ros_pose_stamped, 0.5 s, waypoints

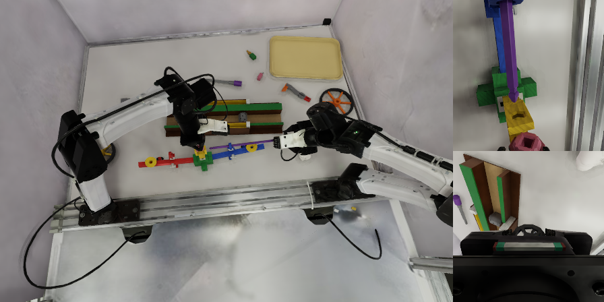R 172 -217 114, 35 51 -79, -90 -5 -43, 46. L 164 74 143, -25 -14 -96, -97 2 25, 23. Camera -145 5 885, 36 -2 -93, -9 -100 -2
right_pose: {position: {x: 0.1716, y: -0.2174, z: 0.1144}, orientation: {x: -0.723, y: 0.610, z: 0.033, w: 0.322}}
right_gripper: {position: 0.0455}
left_pose: {position: {x: 0.1640, y: 0.0737, z: 0.1427}, orientation: {x: 0.700, y: -0.699, z: -0.040, w: 0.141}}
left_gripper: {position: 0.0226}

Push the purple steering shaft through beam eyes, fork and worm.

right_pose: {position: {x: 0.1713, y: -0.2174, z: 0.1138}, orientation: {x: -0.723, y: 0.610, z: 0.035, w: 0.323}}
right_gripper: {position: 0.0006}
left_pose: {position: {x: 0.1637, y: 0.0768, z: 0.1477}, orientation: {x: 0.686, y: -0.696, z: 0.035, w: 0.209}}
left_gripper: {position: 0.0176}
